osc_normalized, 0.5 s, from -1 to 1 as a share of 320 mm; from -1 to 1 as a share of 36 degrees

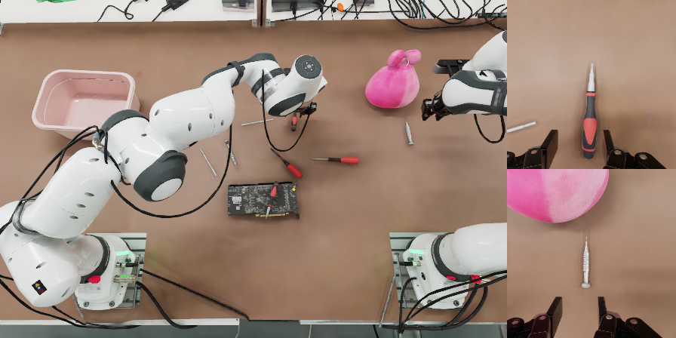R 433 -544 163, 0 0 -100, 0 -100 0, 39. L 500 -103 67, 17 -1 -99, -11 -99 -1, 48. Camera -44 38 1051, 32 1 -95, 0 -100 -1

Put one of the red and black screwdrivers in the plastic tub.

[0.000, 0.000, 0.000, 0.000, 0.000, 0.000, 0.08, -0.002, 0.000, 0.001, -0.003, -0.001, -0.004, -0.15]
